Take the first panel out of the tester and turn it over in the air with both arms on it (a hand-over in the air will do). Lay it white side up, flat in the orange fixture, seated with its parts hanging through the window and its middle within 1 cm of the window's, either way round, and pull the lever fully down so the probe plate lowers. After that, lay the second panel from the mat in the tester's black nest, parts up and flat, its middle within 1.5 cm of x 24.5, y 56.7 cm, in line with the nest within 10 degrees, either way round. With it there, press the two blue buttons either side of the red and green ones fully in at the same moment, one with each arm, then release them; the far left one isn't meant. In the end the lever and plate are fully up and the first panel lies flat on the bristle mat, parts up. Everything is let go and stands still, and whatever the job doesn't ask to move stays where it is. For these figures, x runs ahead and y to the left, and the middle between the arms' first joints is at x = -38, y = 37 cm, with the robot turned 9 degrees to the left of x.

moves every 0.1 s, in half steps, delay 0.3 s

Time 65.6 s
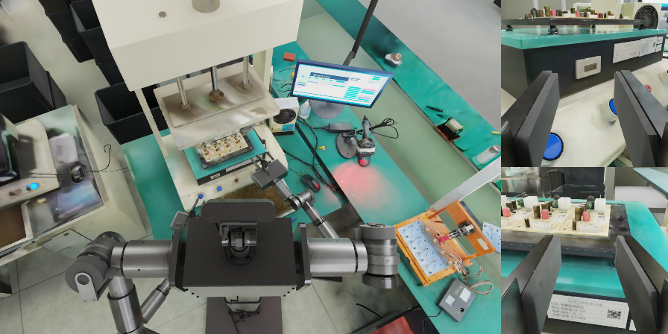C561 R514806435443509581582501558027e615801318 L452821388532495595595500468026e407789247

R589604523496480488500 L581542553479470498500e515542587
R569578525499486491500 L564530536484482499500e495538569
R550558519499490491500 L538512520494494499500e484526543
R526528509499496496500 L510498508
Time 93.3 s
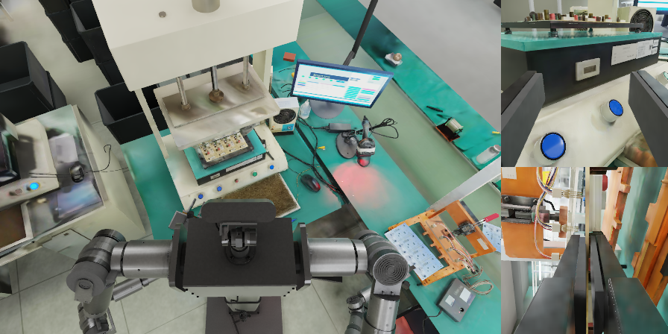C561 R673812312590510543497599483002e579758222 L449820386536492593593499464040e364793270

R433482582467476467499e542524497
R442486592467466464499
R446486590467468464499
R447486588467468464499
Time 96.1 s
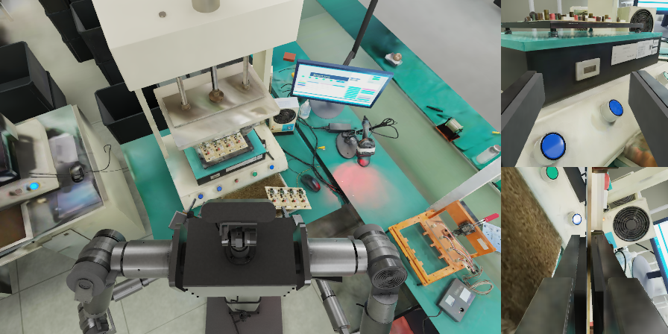C561 R542824379472515595531408524002e596782239 L449820386536492593593499464040e364793270

R406538512499476464499
R444540515501488480499
R475538517
R492540513
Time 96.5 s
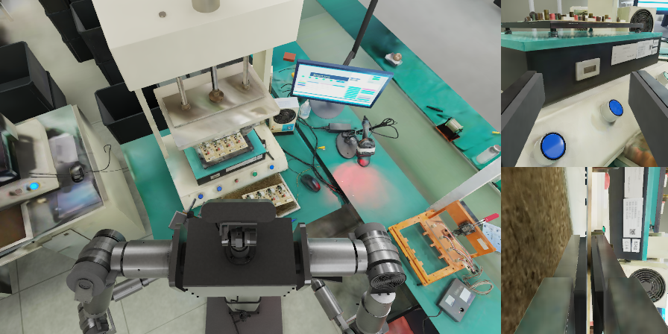C561 R520832379461530587493405529002e598791250 L449820386536492593593499464040e364793270

R494536509
R496520505
R498506504
hold
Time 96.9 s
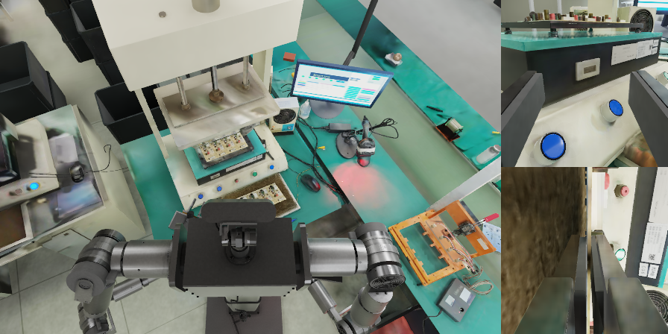C561 R515840381459532585486405529002e595794255 L449820386536492593593499464040e364793270

hold
hold
R500498500500498500540
R500498500500498500540
R501500502502500499533
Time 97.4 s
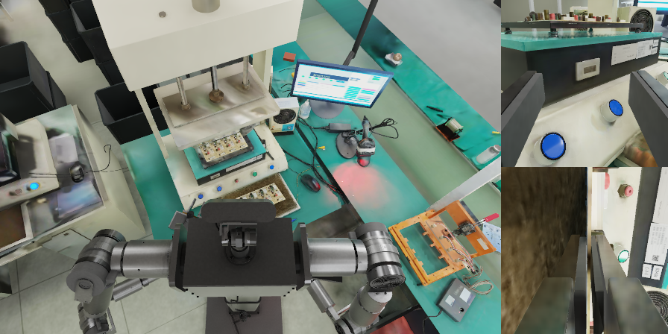C561 R514842382459532586486405529002e593794256 L449820386536492593593499464040e364793270

R500500500500500500510
hold
hold
hold
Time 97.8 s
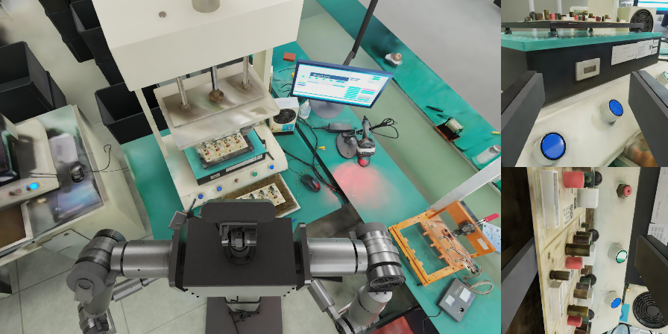C561 R514842383459531586486405528049e593794257 L449820386536492593593499464040e364793270

hold
R504504492
R507506485
R514498471
R518492460
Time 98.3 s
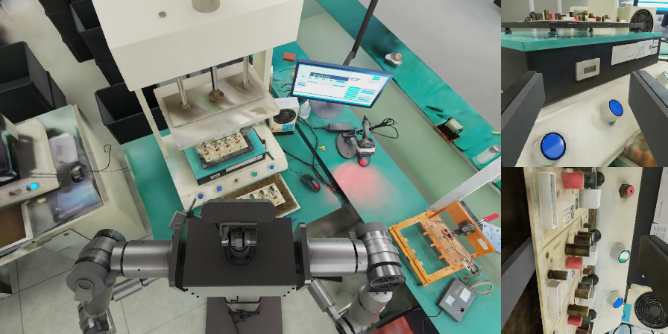C561 R514842382459532585486405528050e594794256 L449820386536492593593499464040e364793270

R518468460493508522500
R516444464486514542500
R514434468482516547500
R515432470483516549500
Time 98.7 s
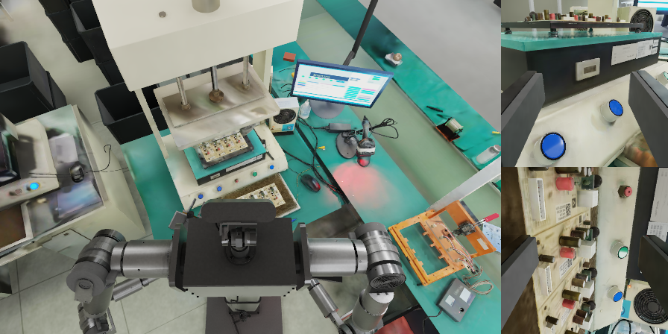C561 R517840376458531586489405529050e595791251 L449820386536492593593499464040e364793270

R512448475486512539500
R508462480489508530500
R505480489496504515500
R502496496
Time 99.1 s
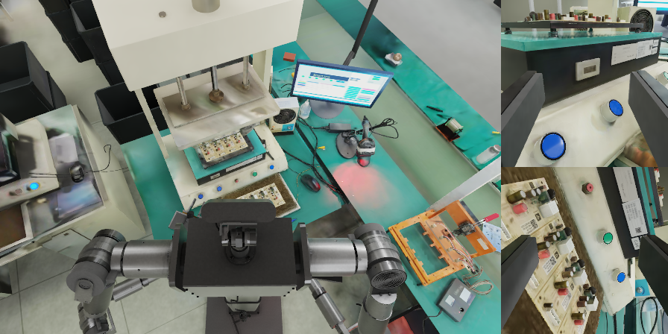C561 R519828371459527587521410538050e598786243 L449820386536492593593499464040e364793270

hold
hold
hold
hold
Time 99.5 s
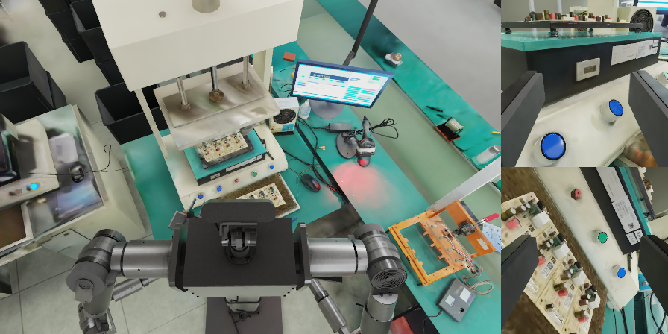C561 R520823369458525587534415541050e599783240 L449820386536492593593499464040e364793270

hold
hold
hold
hold
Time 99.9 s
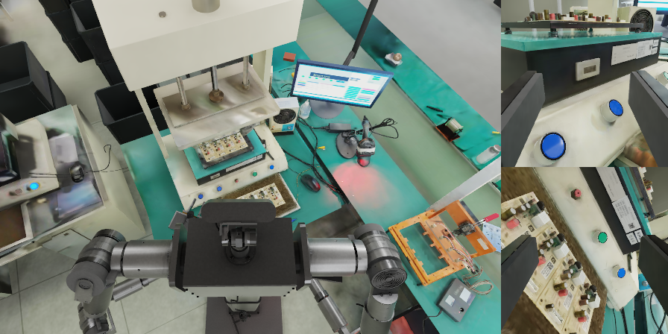C561 R520823369458525587534415541050e599783240 L449820386536492593593499464040e364793270

hold
hold
hold
hold
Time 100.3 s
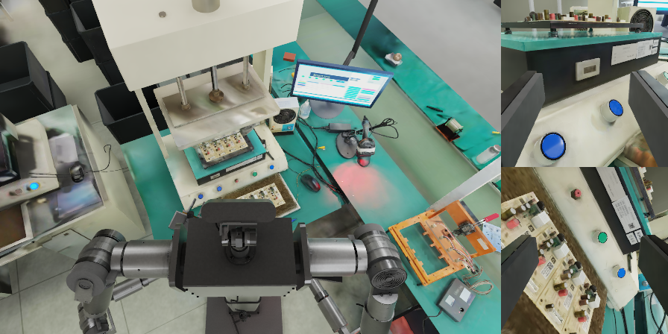C561 R520823369458525587534415541050e599783240 L449820386536492593593499464040e364793270

hold
hold
hold
hold
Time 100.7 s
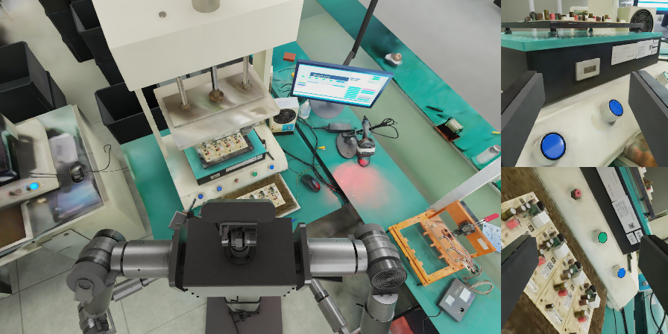C561 R520823369458525587534415541050e599783240 L449820386536492593593499464040e364793270

done
